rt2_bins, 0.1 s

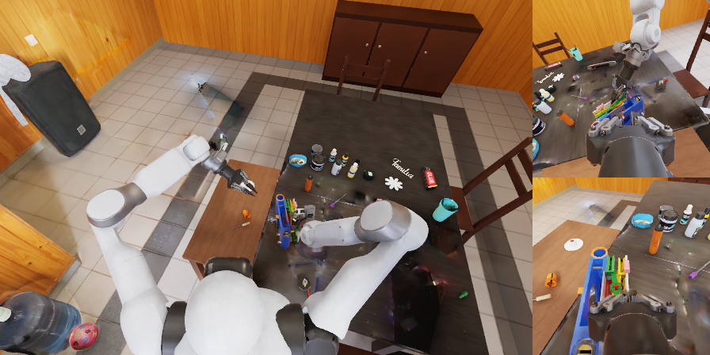R 517 -226 108, 70 8 -71, 11 -99 0, 4. L 509 -29 289, -22 -73 -65, -89 43 -17, 17. Camera -119 -62 1162, 63 -1 -77, 1 -100 2

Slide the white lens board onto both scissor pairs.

0 129 128 128 128 128 128 255 128 128 128 128 128 128 205
